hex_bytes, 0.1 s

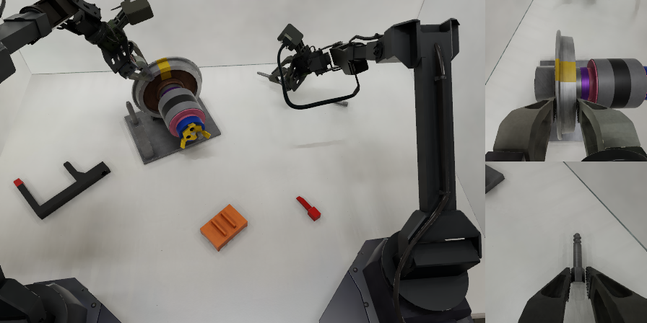R 82 667 742, -69 63 37, 47 1 88, 12. L -219 533 607, 45 87 20, 44 -1 -90, 23. Camera 715, -1 83 56, 100 1 0

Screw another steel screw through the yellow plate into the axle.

8287DD8087FF826807FFF800800800800800800FE1
